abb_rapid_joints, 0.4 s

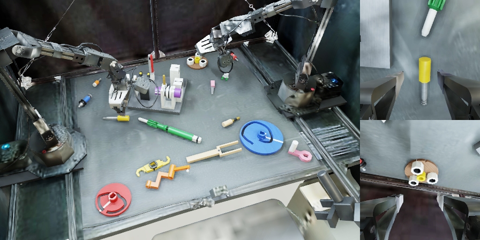R joints -32 -1 33 -45 41 -104, 295 -186 115, 60 8 -80, -21 97 -6, 56. L joints 23 -6 42 -4 49 46, 103 207 57, -3 -9 -100, -93 37 -1, 46. Camera -712 228 864, 64 -19 -74, -29 -96 0
T_ROB_R: MoveAbsJ [-32.3,-0.6,33.4,-45.3,40.8,-103.9], vmax, fine, tool0;
T_ROB_R: g_MoveTo 55.6;
T_ROB_L: MoveAbsJ [22.7,-5.7,42.1,-3.7,48.9,45.6], vmax, fine, tool0;
T_ROB_L: g_MoveTo 45.6;

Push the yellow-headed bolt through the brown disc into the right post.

T_ROB_R: MoveAbsJ [-35.5,4.0,37.0,-50.6,32.4,-94.7], vmax, fine, tool0;
T_ROB_R: g_MoveTo 56.1;
T_ROB_L: MoveAbsJ [22.3,-4.7,42.4,-3.5,48.8,45.7], vmax, fine, tool0;
T_ROB_L: g_MoveTo 45.9;
